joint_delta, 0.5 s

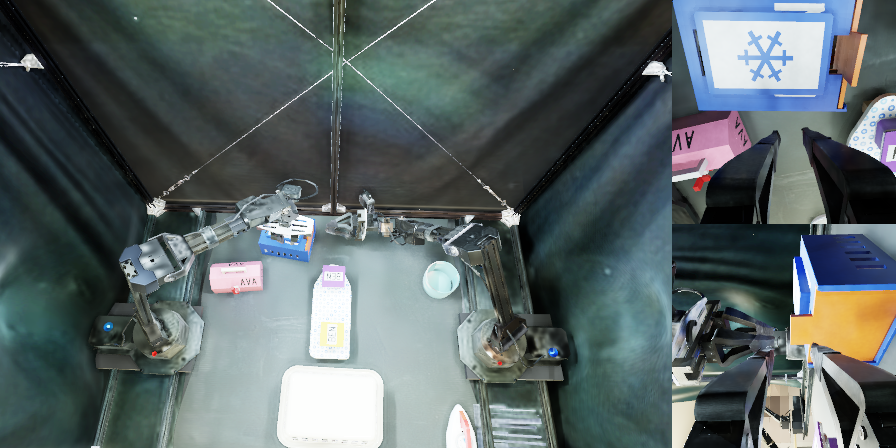R joints -53 40 12 -59 -69 122, 318 13 112, -3 100 0, 0 1 -100, 27. L joints 38 16 -3 2 77 -48, 257 133 142, 3 1 -100, -11 -99 -1, 16. Camera -220 6 1255, 43 -1 -90, 2 -100 2

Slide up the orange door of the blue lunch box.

R500500500500500500499 L506602333488562527501
